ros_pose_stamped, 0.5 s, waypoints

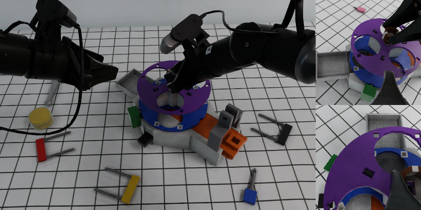R 451 19 158, 47 54 -70, 76 -65 1, 32. L 379 144 249, 43 -72 -55, -79 -60 16, 43. Camera 17 48 581, 64 1 -77, -1 -100 -2
right_pose: {position: {x: 0.4506, y: 0.0185, z: 0.1579}, orientation: {x: -0.836, y: -0.388, z: -0.353, w: 0.160}}
right_gripper: {position: 0.0320}
left_pose: {position: {x: 0.3795, y: 0.1439, z: 0.2486}, orientation: {x: 0.804, y: -0.357, z: 0.389, w: 0.273}}
left_gripper: {position: 0.0430}

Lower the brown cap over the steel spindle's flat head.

right_pose: {position: {x: 0.4509, y: 0.0185, z: 0.1484}, orientation: {x: -0.837, y: -0.385, z: -0.351, w: 0.164}}
right_gripper: {position: 0.0256}
left_pose: {position: {x: 0.3795, y: 0.1438, z: 0.2487}, orientation: {x: 0.804, y: -0.357, z: 0.389, w: 0.272}}
left_gripper: {position: 0.0435}
